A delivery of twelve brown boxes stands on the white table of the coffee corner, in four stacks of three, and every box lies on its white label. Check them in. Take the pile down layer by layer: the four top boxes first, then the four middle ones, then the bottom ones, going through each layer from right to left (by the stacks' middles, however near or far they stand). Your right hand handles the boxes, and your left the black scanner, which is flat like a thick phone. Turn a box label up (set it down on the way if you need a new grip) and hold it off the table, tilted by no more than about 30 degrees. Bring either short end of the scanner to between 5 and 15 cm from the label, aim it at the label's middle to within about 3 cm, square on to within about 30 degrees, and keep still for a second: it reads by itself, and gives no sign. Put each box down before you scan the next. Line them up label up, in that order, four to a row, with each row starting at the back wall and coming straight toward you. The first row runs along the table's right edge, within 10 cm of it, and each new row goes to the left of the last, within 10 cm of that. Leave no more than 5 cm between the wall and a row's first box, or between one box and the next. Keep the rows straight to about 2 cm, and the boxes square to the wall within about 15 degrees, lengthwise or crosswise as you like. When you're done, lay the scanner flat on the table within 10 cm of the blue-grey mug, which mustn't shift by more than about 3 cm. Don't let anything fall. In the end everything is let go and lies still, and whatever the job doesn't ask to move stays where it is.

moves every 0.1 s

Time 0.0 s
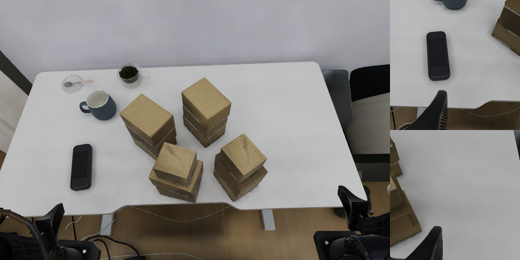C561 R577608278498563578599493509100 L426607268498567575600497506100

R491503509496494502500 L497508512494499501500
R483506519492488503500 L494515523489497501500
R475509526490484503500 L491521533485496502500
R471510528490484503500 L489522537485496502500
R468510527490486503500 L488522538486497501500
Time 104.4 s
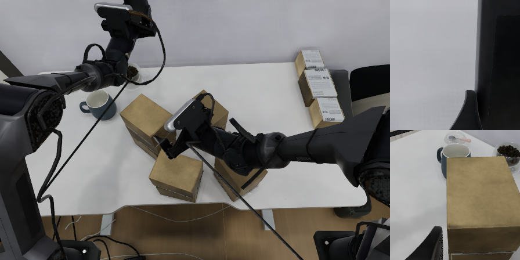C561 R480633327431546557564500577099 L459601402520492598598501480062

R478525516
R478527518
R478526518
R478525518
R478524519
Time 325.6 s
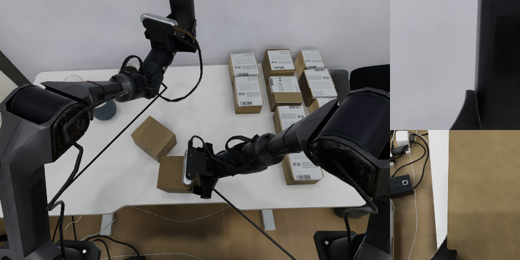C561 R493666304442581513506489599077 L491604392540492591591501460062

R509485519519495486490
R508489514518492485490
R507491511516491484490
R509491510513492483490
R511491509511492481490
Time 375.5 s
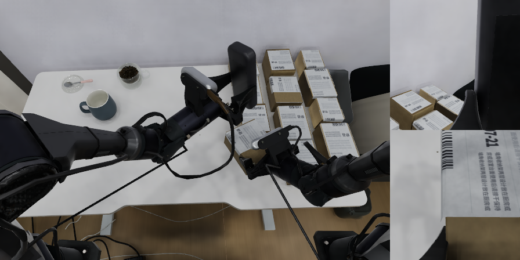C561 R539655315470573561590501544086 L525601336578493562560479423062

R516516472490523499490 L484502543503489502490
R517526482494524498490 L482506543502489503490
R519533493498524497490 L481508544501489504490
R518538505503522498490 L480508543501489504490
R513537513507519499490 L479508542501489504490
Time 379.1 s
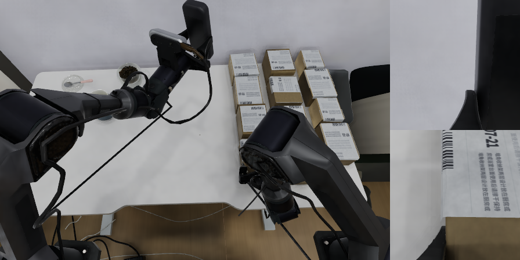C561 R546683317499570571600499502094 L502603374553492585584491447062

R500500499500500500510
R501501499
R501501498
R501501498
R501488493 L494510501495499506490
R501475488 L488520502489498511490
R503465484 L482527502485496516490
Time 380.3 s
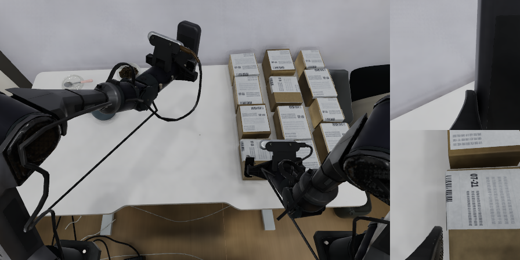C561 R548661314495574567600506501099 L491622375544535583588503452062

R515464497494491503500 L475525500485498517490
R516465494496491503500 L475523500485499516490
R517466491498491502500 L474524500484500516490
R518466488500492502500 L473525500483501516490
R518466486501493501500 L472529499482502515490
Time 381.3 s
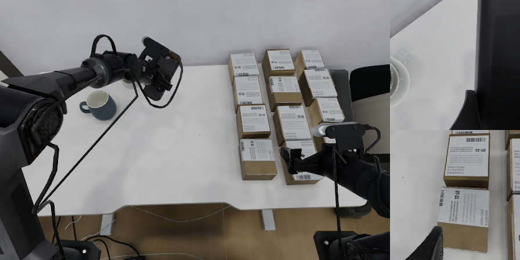C561 R562631307479571567598514515099 L470645375522583552582513444062

R514463483502501496500 L468534493480506512490
R515463482503501495500 L468535492480507512490
R515462482503503495500 L467535492479507511490
R515462481504503495500 L468535491479508511490
R514462480503504495500 L467533490479508511490
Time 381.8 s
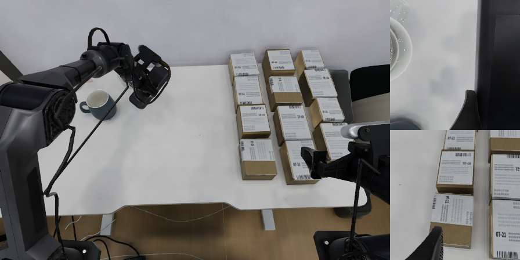C561 R567615300485568571599509513099 L457658374513595528575508434062

R515462480504504494500 L466533488479508512490
R515463479504504494500 L466533486480508511490
R515463478504505494500 L466534485481507511490
R515464477504505495500 L473537485484505509490
R514465478504504494500 L479539486487504507490
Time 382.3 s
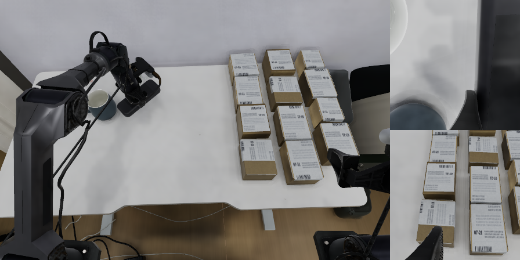C561 R573600292493565576600501508099 L446671372504600507568503427062

R510476484503503496500 L486528487490502504490
R506487491502502498500 L493526489493502503490
R503494496 L496523491495501502490
R502496498 L497523492496501501490
R501495498 L497522492496500501490
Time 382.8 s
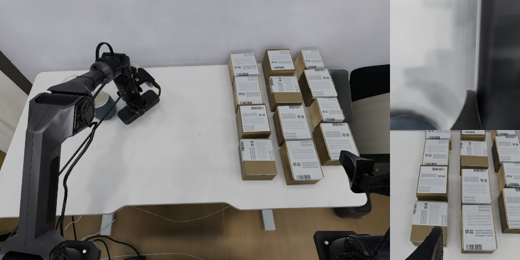C561 R575597290496564577600499506099 L444681371502600502567500426062

R501495498 L497519493497500501490
R501496499 L497515494
R500498499 L497513494
L497511494497500501490
L497511493497500501490
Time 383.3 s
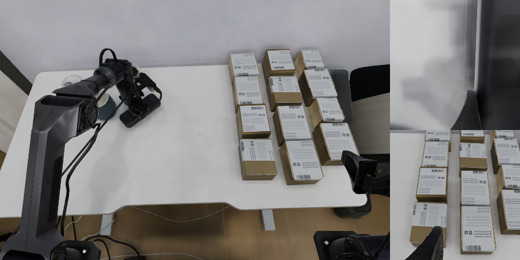C561 R575596289497563578600498505099 L444686371502600502567500426062

L497511493497500501490
L496511493497500501490
L496508493497500501490
L497506493497500501490
L497504493497500501490
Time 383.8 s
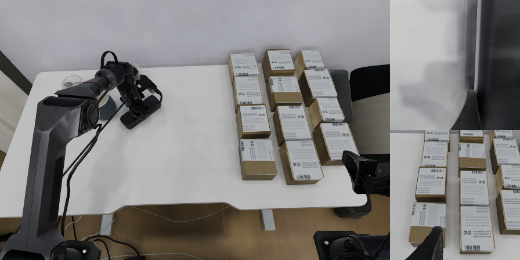C561 R576596289497563578600498505099 L444689371502600502567500426062

L497504493497500501490
L497504493497500501490
L497504494497500501490
L497504494497500501490
L497503494
L498503495
L499503495
L499503496
L499502496
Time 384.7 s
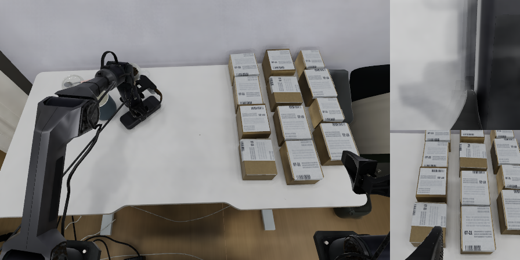C561 R575596289497563578600498506099 L444689370501600501567500425062

L499502497
L500502498
L500502498
L500501498
hold
L500501498
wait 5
L500500500500500500525
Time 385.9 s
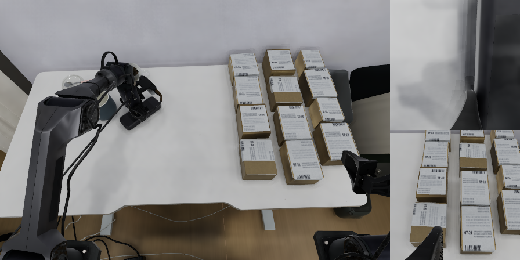C561 R575596289497563578600498506099 L444689370501600500567499425065

L500500500500500500525
L500500501500500500518
L501499503
L501498503
L500499503
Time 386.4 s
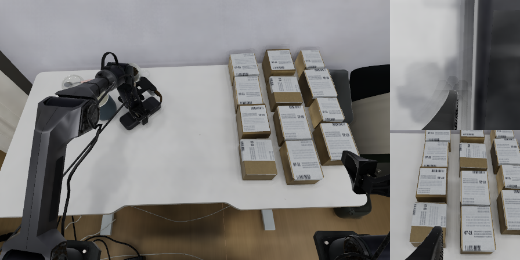C561 R575596289497563578600498506099 L444689369501600499567499425085

L500499502
L500484501
L500470501
L500458498501499500500
L500451497
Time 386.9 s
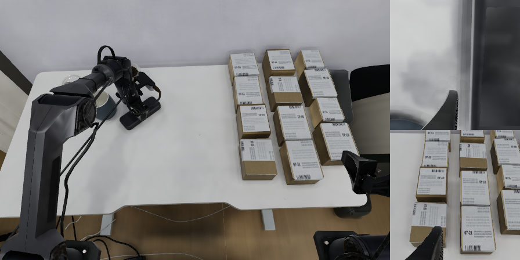C561 R575596289497563578600498506099 L443681369501600500567499425085

L498456486502495499500
L496462477502491498500
L496470469503488498500
L497474469505488497500
L497475469506488497500
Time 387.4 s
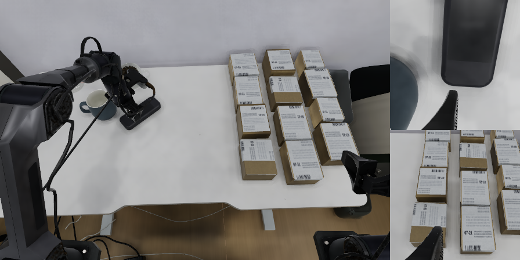C561 R575596289497563578600498506099 L442668357502600500574499433085

L497475468507488497500
L496474468507488497500
L496474468508488496500
L497475469509488496500
L497475469509489496500
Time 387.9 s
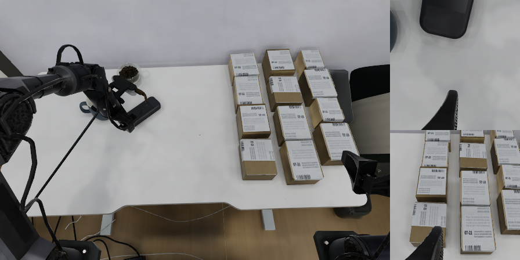C561 R575596289497563578600498506099 L440658342504600508583501444085

L497475468509489496500
L497475468509489496500
L496476467509489496500
L496477467510489496500
L496477466510488496500
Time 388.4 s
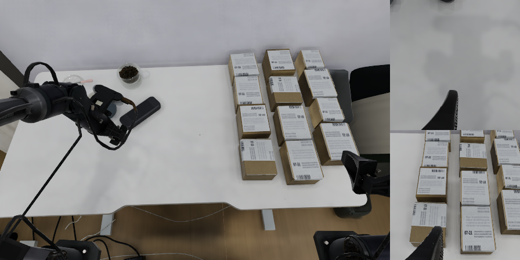C561 R575596289497563578600498506099 L438648327505598518590503456085

L496477466510488496500
L495478467510489496500
L495478466510490496500
L496479466510491496500
L496479465510491496500
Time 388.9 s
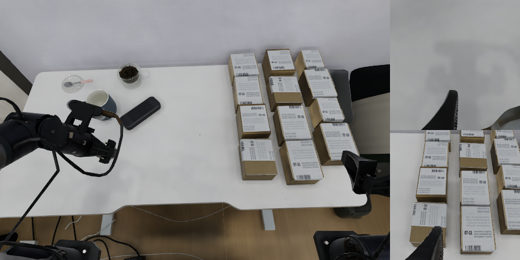C561 R575596289497563578600498506099 L436639312506595531596503471085

L498486478507494497500
L498488479507494497500
L497489478506495497500
L497489475506494497500
L498494483503496498500
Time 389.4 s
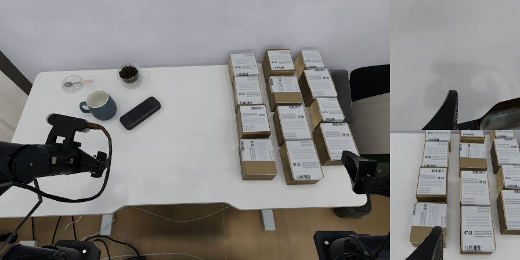C561 R575596289497563578600498506099 L434633303507591540598502480085

L498495486503497499500
L498495487503498499500
L498496487504497499500
L499497488503498498500
L499497489503498498500
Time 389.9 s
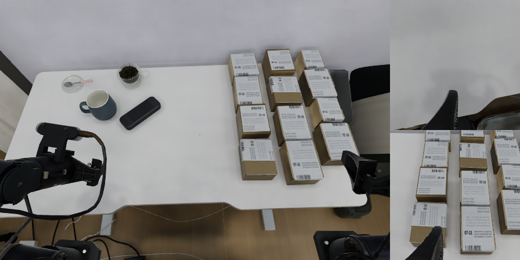C561 R575596289497563578600498506099 L434631298506589544599501484085

L499497490502498499500
L500497490502498499500
L499498491502498499500
L499499493
L500500496
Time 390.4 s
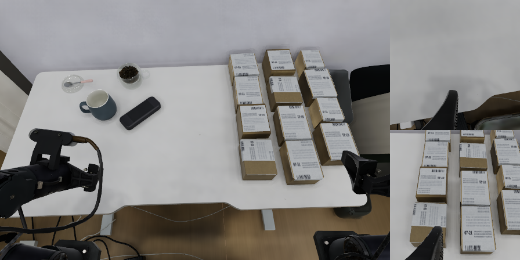C561 R575596289497563578600498506099 L433630295506588546599500486085

L500501498
hold
hold
hold
hold
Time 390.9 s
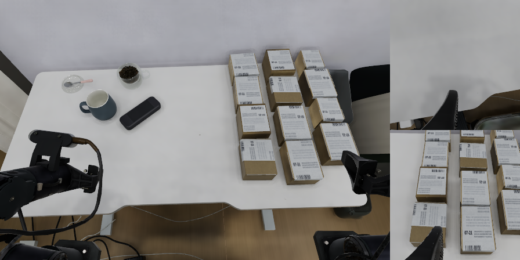C561 R575596289497563578600498506099 L433630295506589546599500486085

hold
hold
hold
hold
hold
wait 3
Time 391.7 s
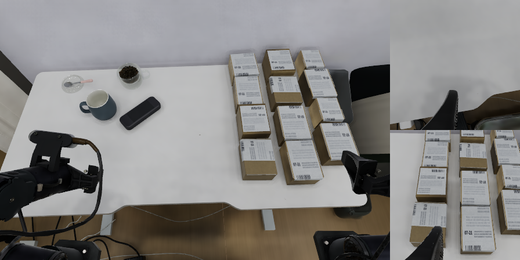C561 R575596289497563578600498506099 L433630295506588547599500486085

done
